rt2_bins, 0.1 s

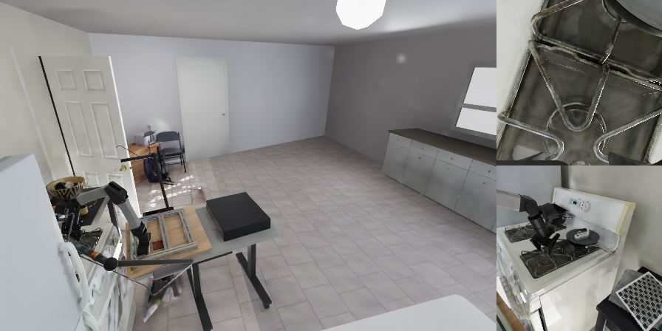R 378 -33 52, 32 12 -94, 33 -94 -1, 73. Camera -344 1457 1047, -23 -90 -38, -97 25 0

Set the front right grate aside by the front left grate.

0 129 128 128 127 127 128 0
